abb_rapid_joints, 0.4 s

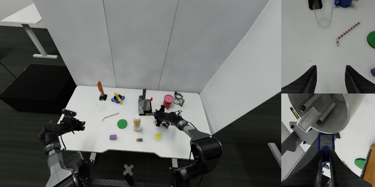R joints 21 92 -47 48 16 70, 354 -139 135, 53 39 -76, -85 20 -49, 9. L joints 42 45 -32 -39 60 66, 206 329 217, 63 -14 -77, -19 -98 2, 37. Camera -116 -43 938, 63 3 -77, 8 -100 3
T_ROB_R: MoveAbsJ [21.0,92.2,-46.9,48.0,15.9,70.2], vmax, fine, tool0;
T_ROB_R: g_MoveTo 8.8;
T_ROB_L: MoveAbsJ [41.9,45.3,-32.1,-38.7,59.7,66.0], vmax, fine, tool0;
T_ROB_L: g_MoveTo 37.0;

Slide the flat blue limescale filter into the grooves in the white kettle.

T_ROB_R: MoveAbsJ [8.5,91.4,-57.6,43.1,35.1,108.0], vmax, fine, tool0;
T_ROB_R: g_MoveTo 0.0;
T_ROB_L: g_MoveTo 37.5;
